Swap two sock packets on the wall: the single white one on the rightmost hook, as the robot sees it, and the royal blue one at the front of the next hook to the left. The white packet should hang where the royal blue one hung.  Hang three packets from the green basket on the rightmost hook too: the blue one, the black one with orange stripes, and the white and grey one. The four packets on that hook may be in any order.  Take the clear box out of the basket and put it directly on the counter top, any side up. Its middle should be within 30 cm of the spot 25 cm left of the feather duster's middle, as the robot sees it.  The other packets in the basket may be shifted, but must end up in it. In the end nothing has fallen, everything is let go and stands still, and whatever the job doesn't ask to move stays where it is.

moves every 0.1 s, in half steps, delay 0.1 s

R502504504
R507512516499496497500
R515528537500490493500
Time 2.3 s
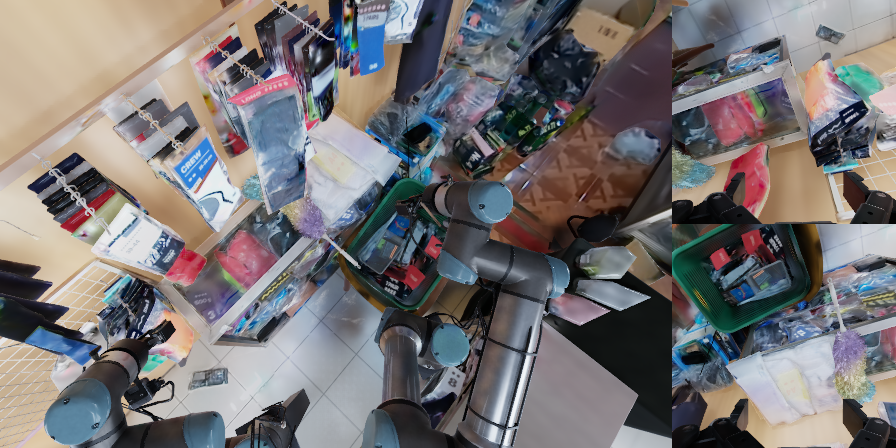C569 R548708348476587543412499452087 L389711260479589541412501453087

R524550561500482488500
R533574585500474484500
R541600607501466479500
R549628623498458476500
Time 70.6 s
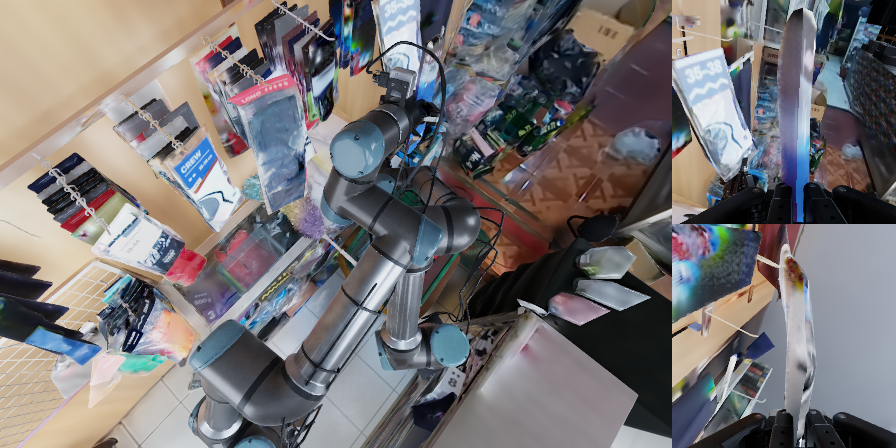C569 R556708439532418547545469416008 L546647376550548572586482452007

R497506505
R497506505
R498506503
R498506503
R499506502
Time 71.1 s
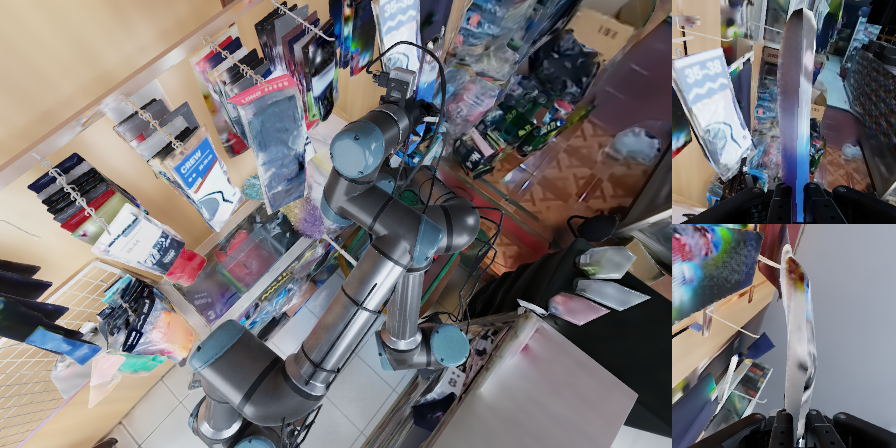C569 R556708439532418547545469416008 L546647376550548572586482452007

R499504502
hold
hold
hold
hold
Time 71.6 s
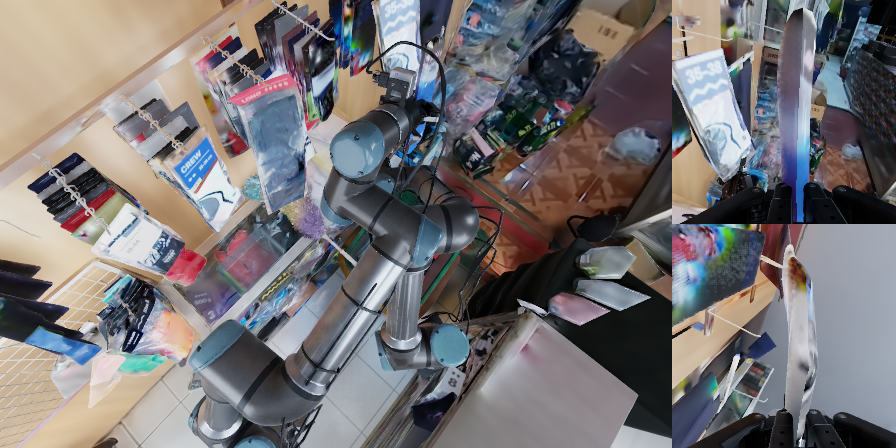C569 R555708440532418548545468416008 L546647376550548572586482452007

hold
R509496494
R514492488
R519490484
R523484481
R524482480
R522482478
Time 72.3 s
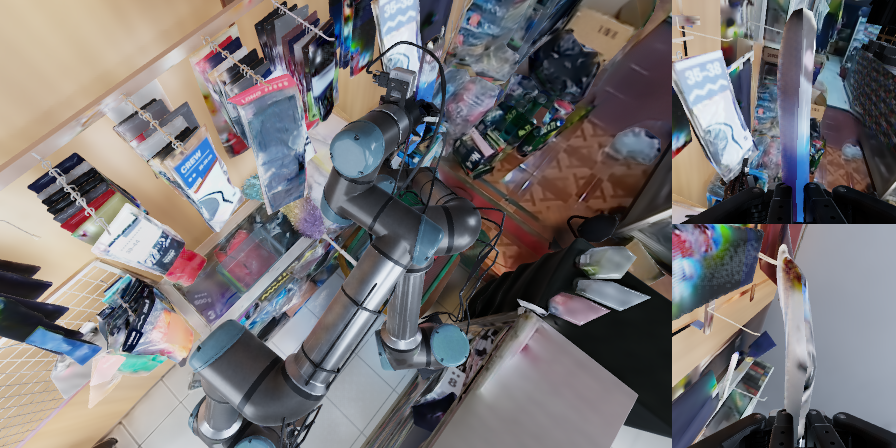C569 R557708438532419549545468417008 L546647376550548572586482452007

R521482480
R520482482
R518484483
R517484484
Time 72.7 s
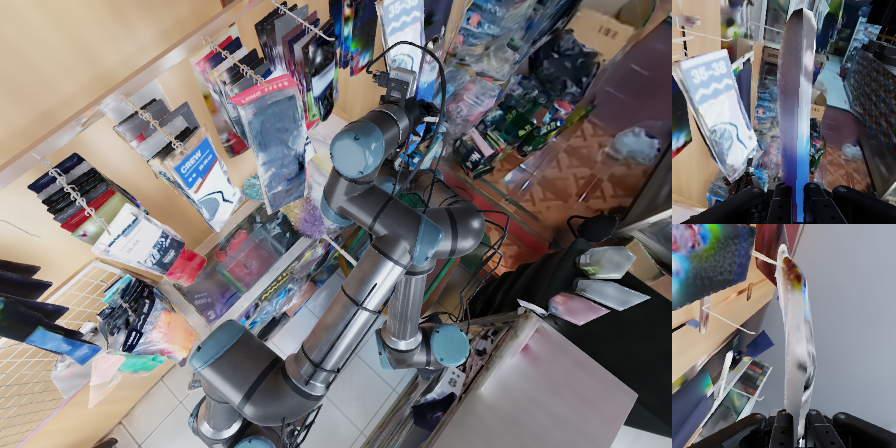C569 R559707436532419548545468417008 L546647376550548572586482452007

R515486486
R514486488
R513488487
R511488490
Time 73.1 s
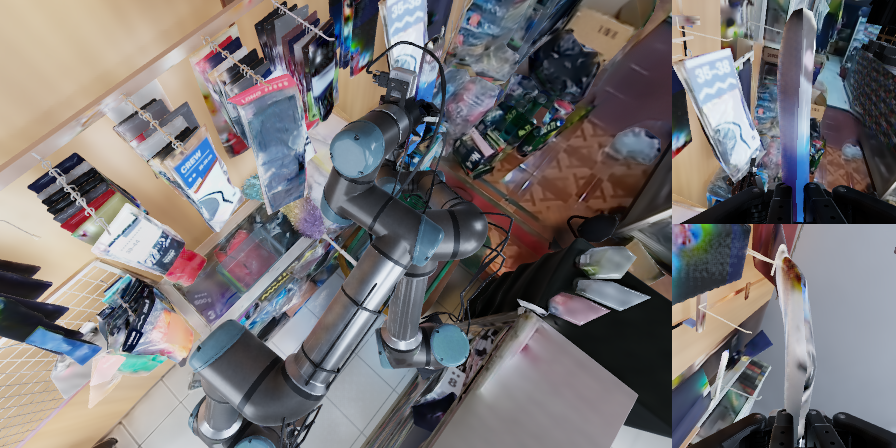C569 R561706435532419548545468417008 L546647376550548572586482452007

R511488490
R510488492
R508488491
R508490491
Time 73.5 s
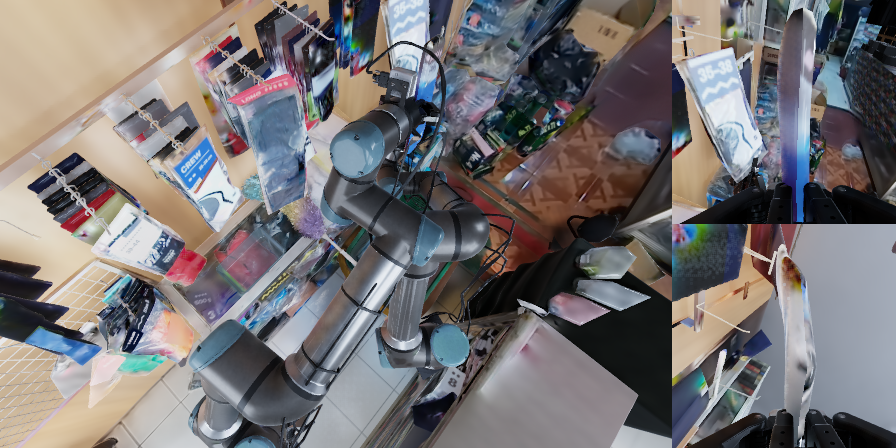C569 R562706434532419548545468417008 L546647376550548572586482452007

R508490491
R508490491
R508490491
R508490491
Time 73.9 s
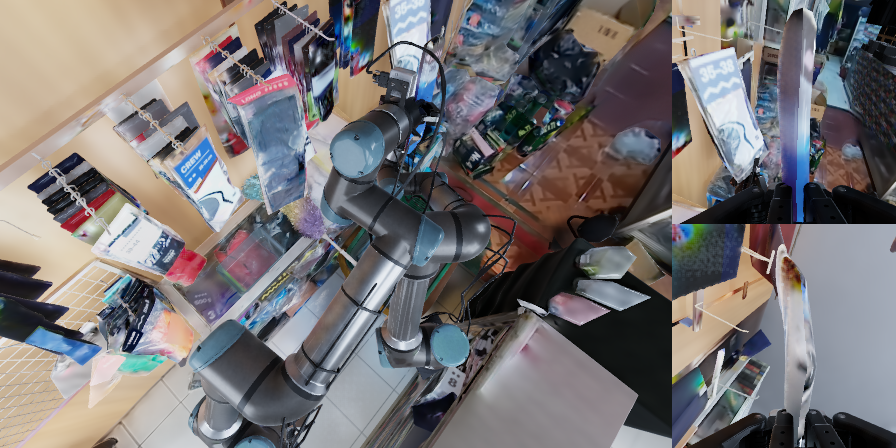C569 R563705433532419549545468417008 L546647376550548572586482452007

R508490491
R507490492
R509490494
R509488494
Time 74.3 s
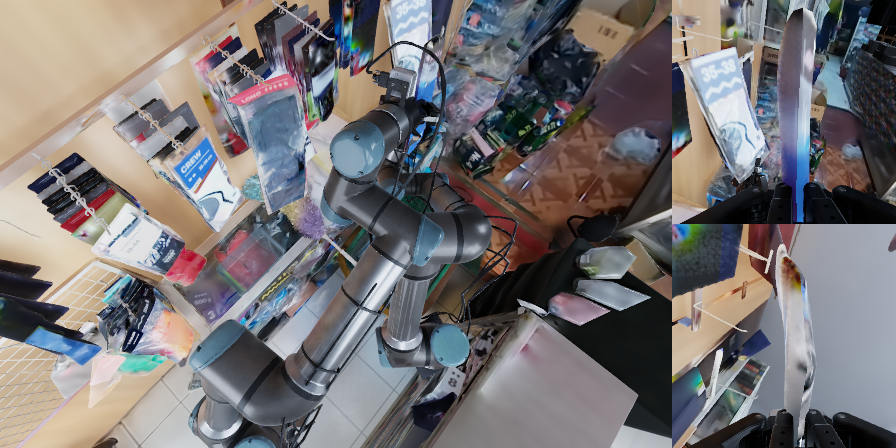C569 R563705433532419549545468417008 L546647376550548572586482452007

R507490492
R506490494
R503492495
R503492495
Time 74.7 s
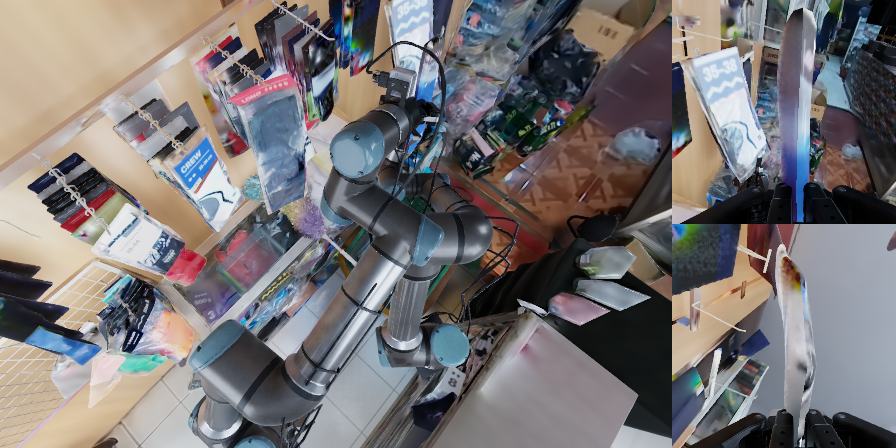C569 R564704432532419548545468417008 L546647376550548572586482452007

R502492497
R502492497
R502494497
R502494497
R501496498
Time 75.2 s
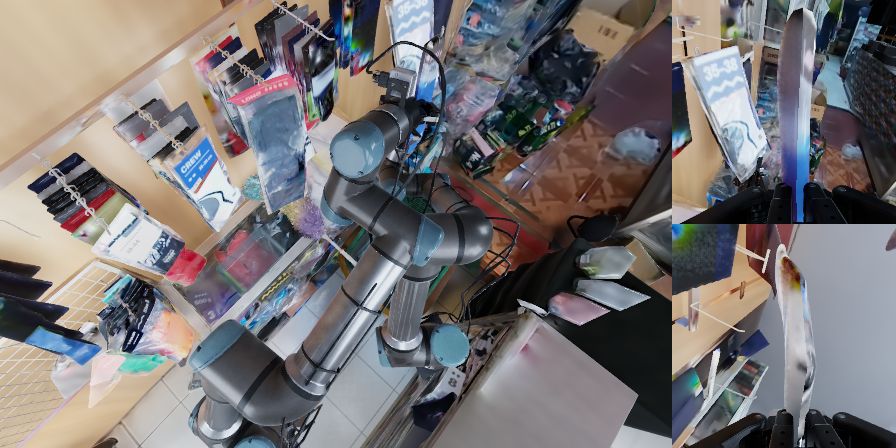C569 R564704432532418548545468416008 L546647376550548572586482452007

hold
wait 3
R492506509
R485512517
R481514519
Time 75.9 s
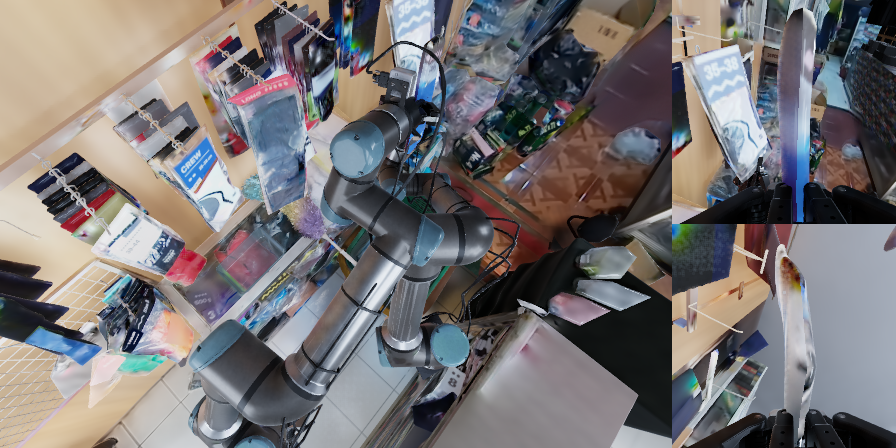C569 R564703432532418548545469416008 L546647376550548572586482452007

R476518525
R474520527
R474518527
R476520525
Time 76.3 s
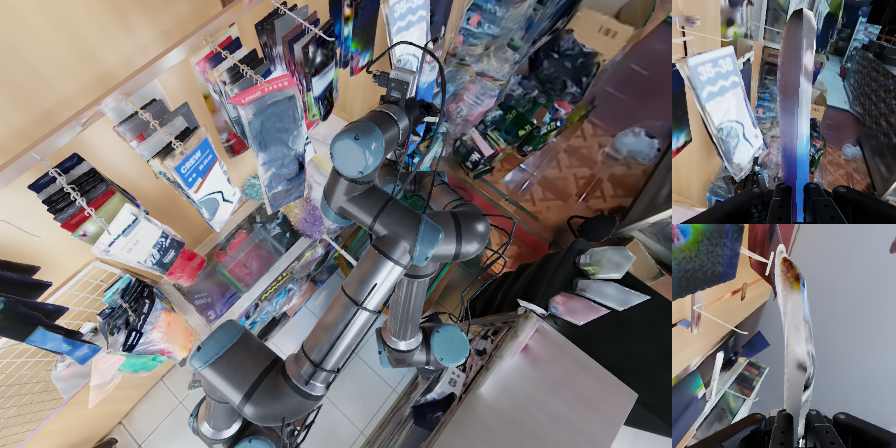C569 R562705434532418548545469416008 L546647376550548572586482452007

R477520523
R481516519
R482516517
R483514516
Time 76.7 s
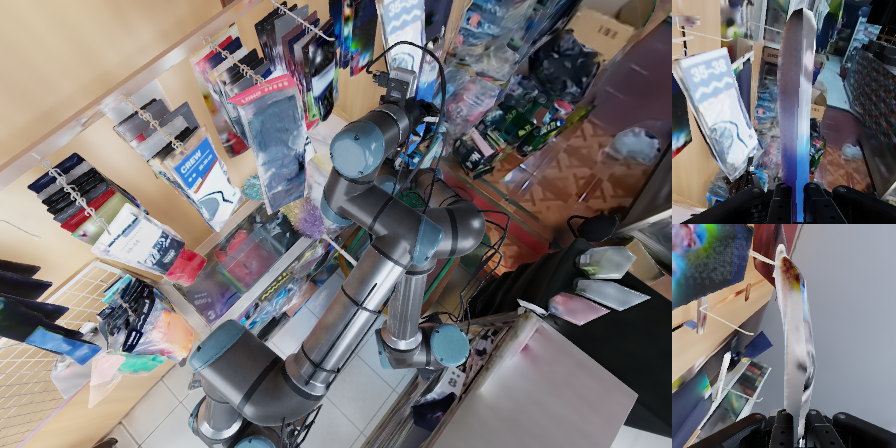C569 R559706437532418548545469416008 L546647376550548572586482452007

R486512512
R486512512
R487514511
R488512512
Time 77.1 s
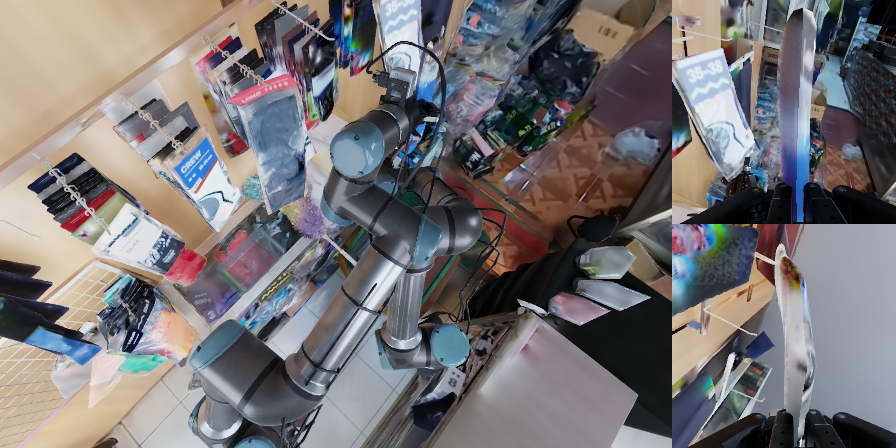C569 R558707438532418548545469416008 L546647376550548572586482452007

R488512512
R488512512
R488512512
R489510510
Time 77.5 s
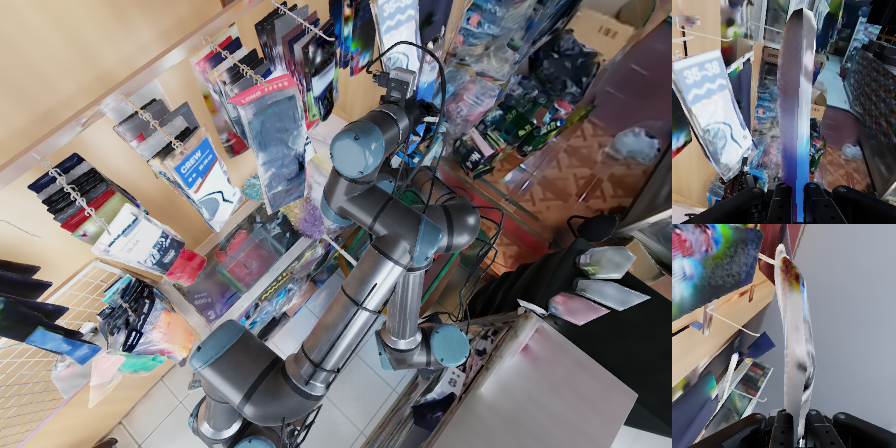C569 R556708440532418548545469416008 L546647376550548572586482452007

R490510508
R490508508
R490508508
R490508508
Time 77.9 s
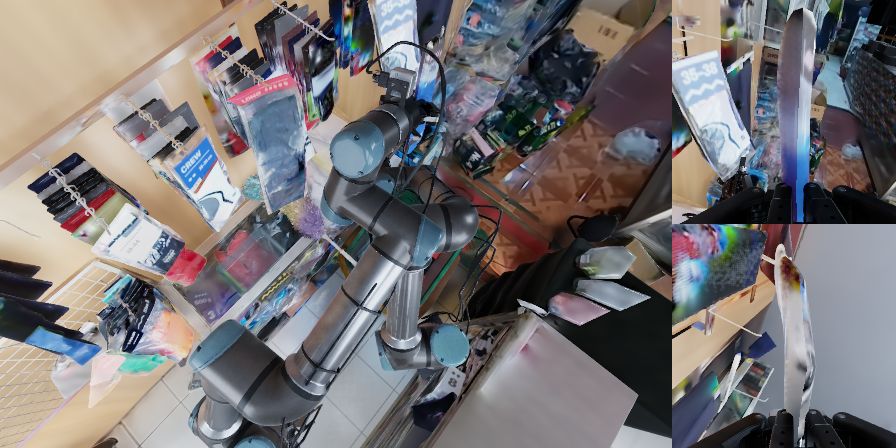C569 R555709440532418548545469416008 L546647376550548572586482452007

R491508506
R491508506
R494508506
R494506506
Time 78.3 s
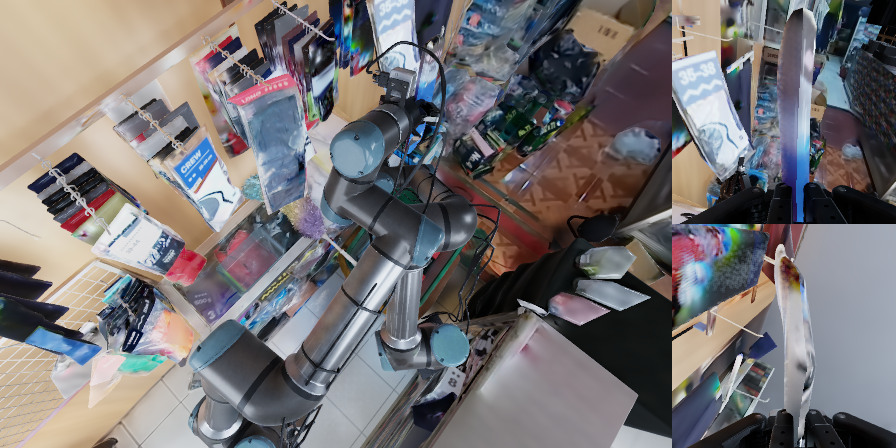C569 R554709441532418548545469416008 L546647376550548572586482452007

R494506506
R493506508
R493506508
R493506508
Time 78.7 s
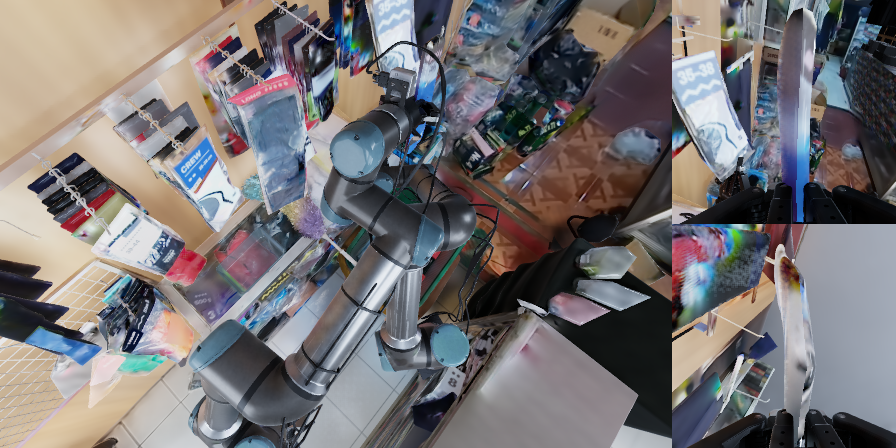C569 R554710442532418548545469416008 L546647376550548572586482452007

R493508508
R493508508
R493506508
R494506506
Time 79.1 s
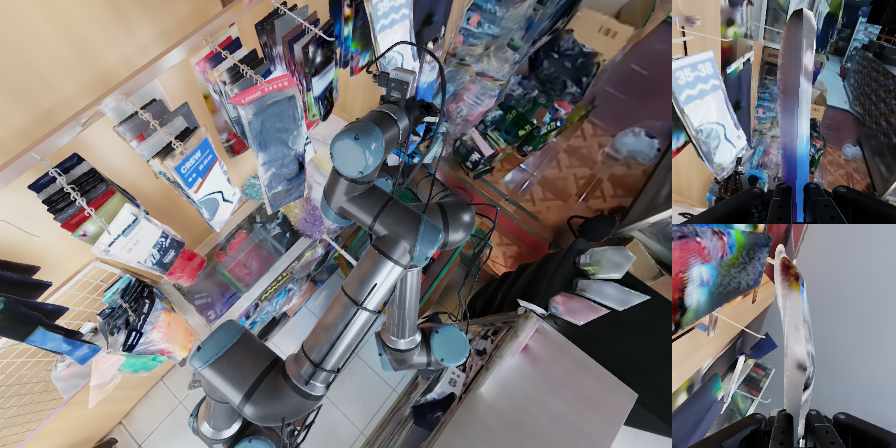C569 R553710442532418547545469416008 L546647376550548572586482452007

R495506504
R496506502
R498506503
R498506503
R499504502
hold
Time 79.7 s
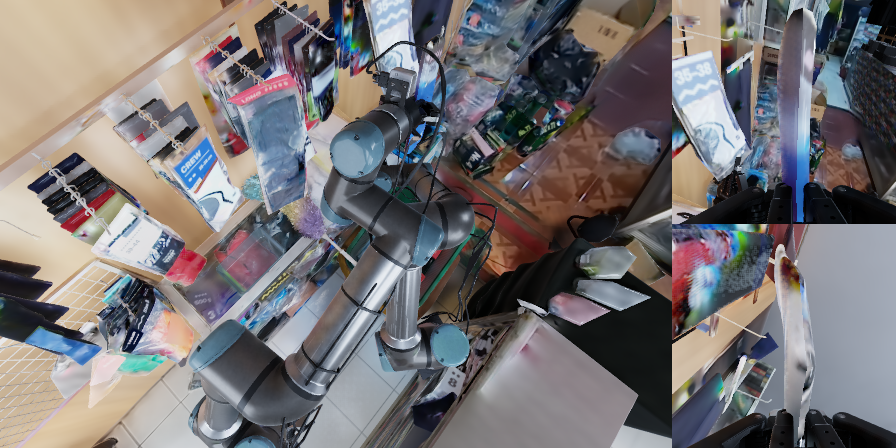C569 R553710443532418548545469416008 L546647376550548572586482452007

hold
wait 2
R502500501500500500527
R502500501500500500527
R493506508504500505527
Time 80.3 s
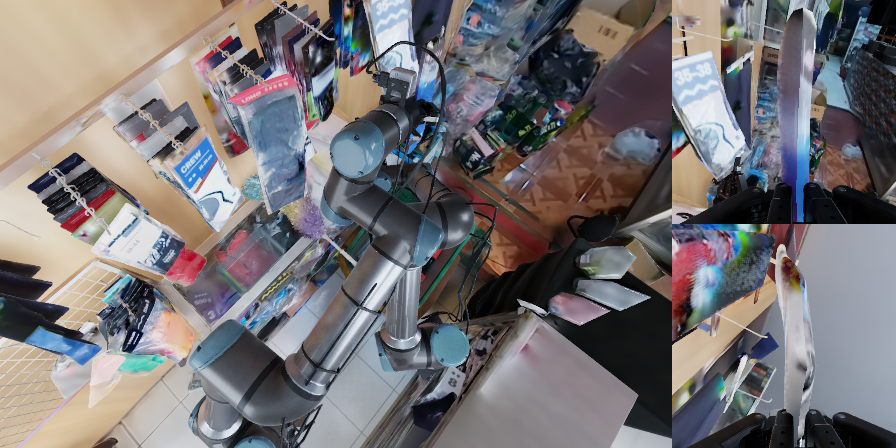C569 R552710443532418548545468416008 L546647376550548572586482452007

R485510514506500509527
R476510520510500511517
R471508520512498512500
R470510522512498512500
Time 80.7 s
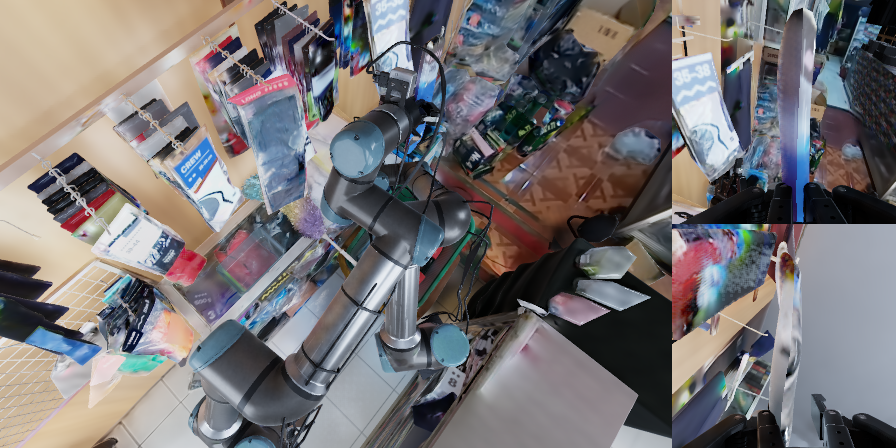C569 R552712444534418547545470416034 L546647376550548572586482452007

R468512522512498512500
R467514524512500512500
R469512521510500511500
R472518511504500512510
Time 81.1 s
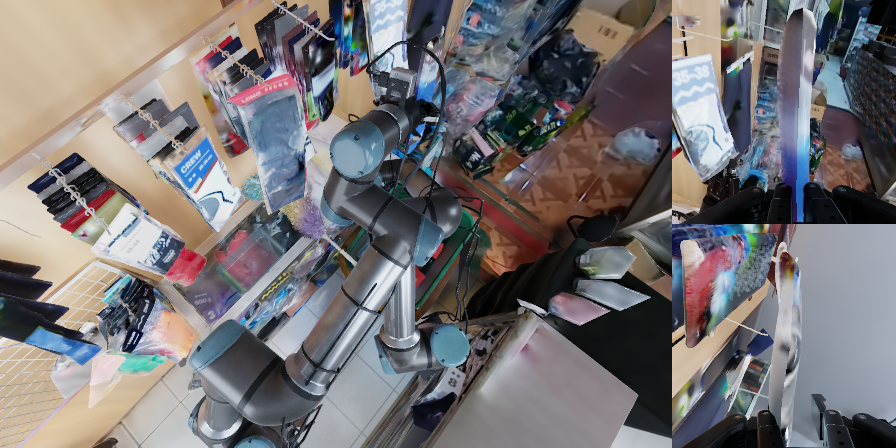C569 R548714447537418544547476415034 L546647376550548572586482452007

R474522501499498513510
R475528492494498513510
R478526489493498512510
R481528486491498511500
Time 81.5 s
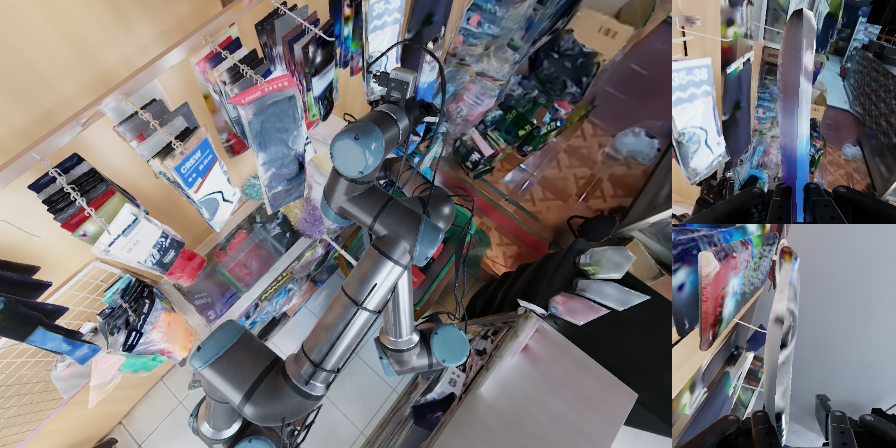C569 R545717448542420543548479415043 L546647376550548572586482452007

R484526483489496510500
R485524482489496510500
R486520480489496510500
R488518481490496508500
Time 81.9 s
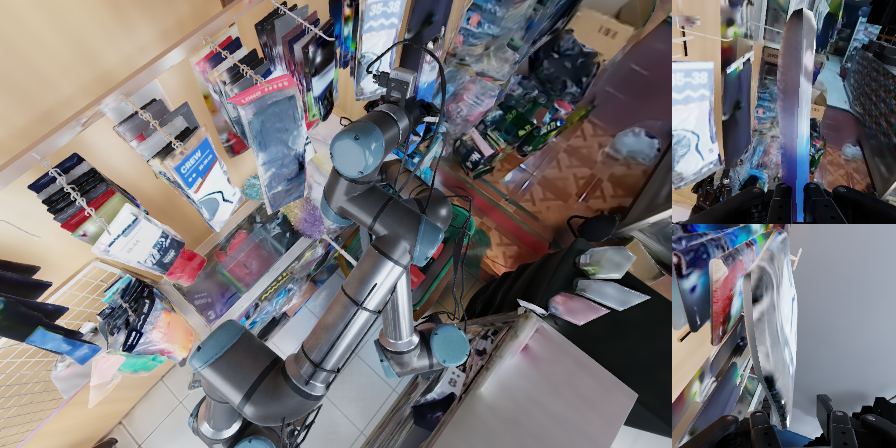C569 R543722447545424548550477417044 L546647376550548572586482452007

R490516482490498508500
R492512483491498506500
R492510483492498505500
R492508486492498505500
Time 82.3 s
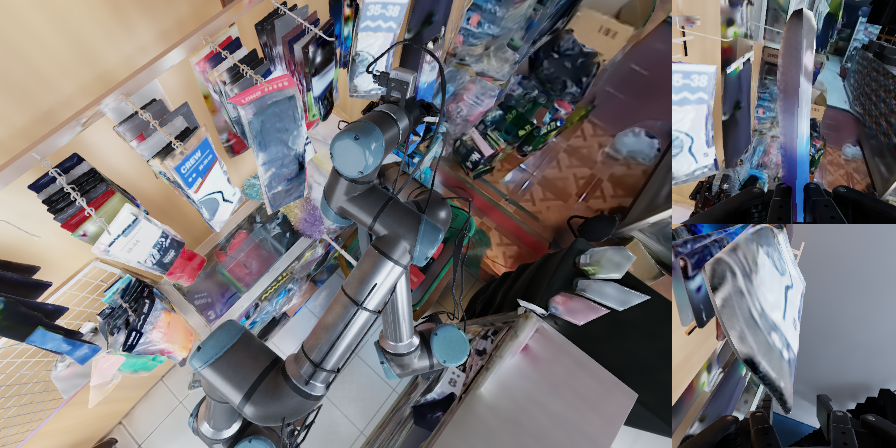C569 R542725445547428552552475418044 L546647376550548572586482452007

R492508486495498504500
R493506489495498504500
R493504489495498504500
R495504490
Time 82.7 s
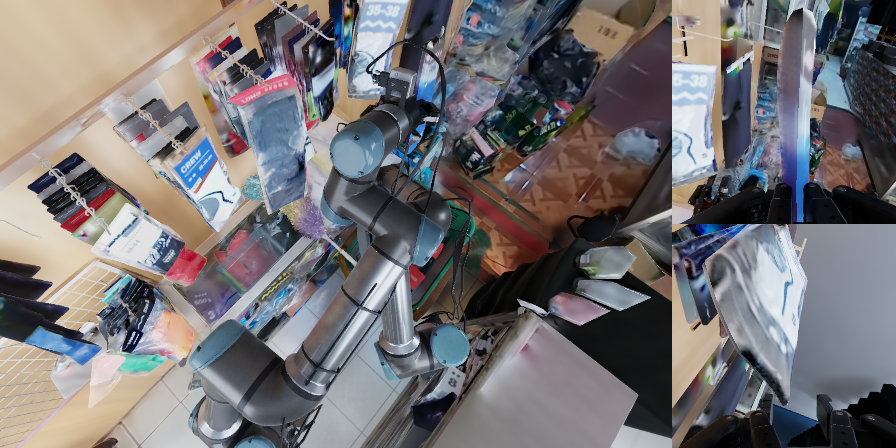C569 R541726444548431554553473419044 L546647376550548572586482452007

R495502490495498504500
R495502490
R495500492
R495500492
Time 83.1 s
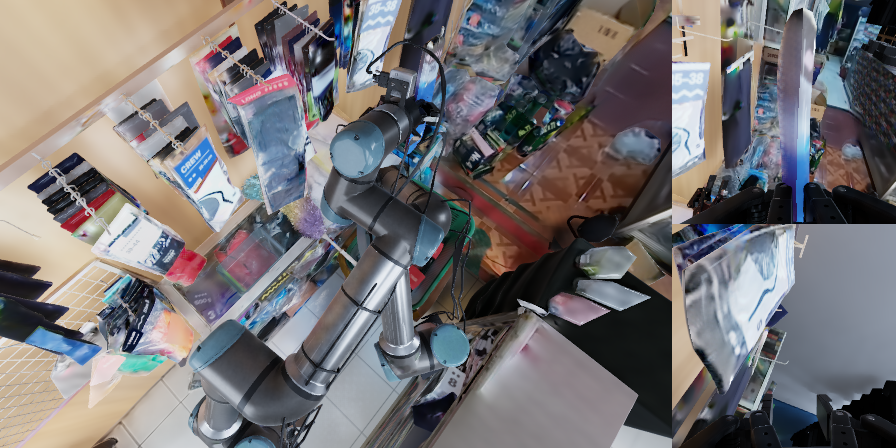C569 R541728443548433556553472420044 L546647376550548572586482452007

R495498492499498502500
R495498492
R495498492498498503500
R495498492
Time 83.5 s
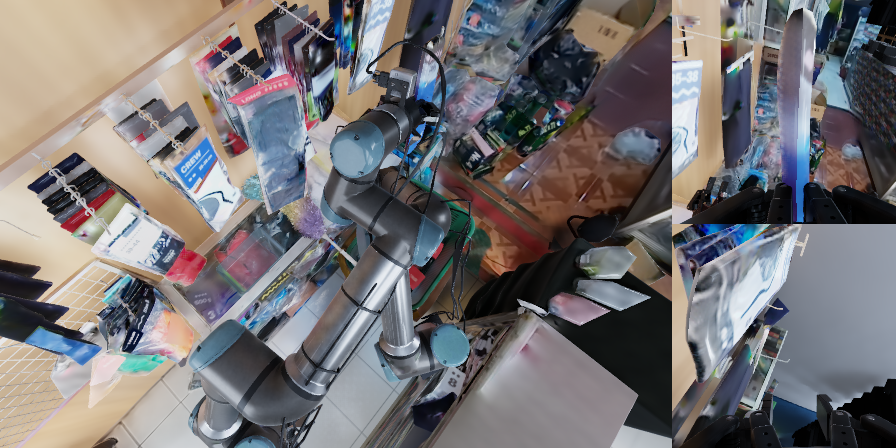C569 R540729442549434557554472421044 L546647376550548572586482452007

R497498493
R496498495498498503500
R496498495
R496498495
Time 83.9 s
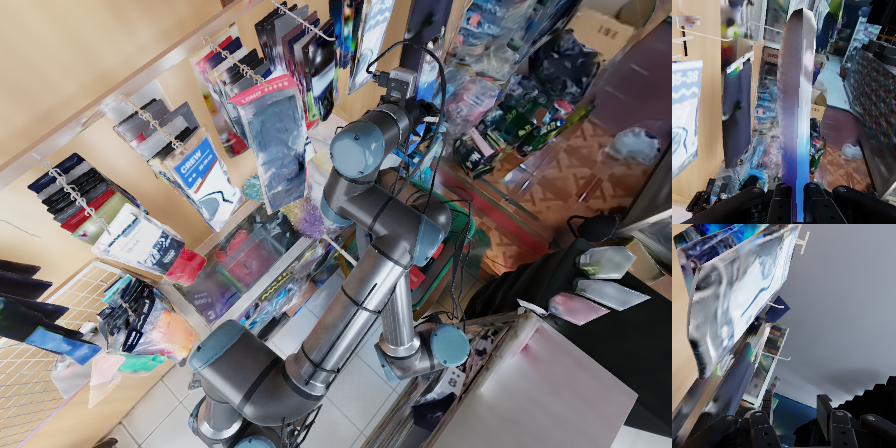C569 R540730441549435558555471421044 L546647376550548572586482452007

R495496492499500502500
R497496493
R496494495
R498492496
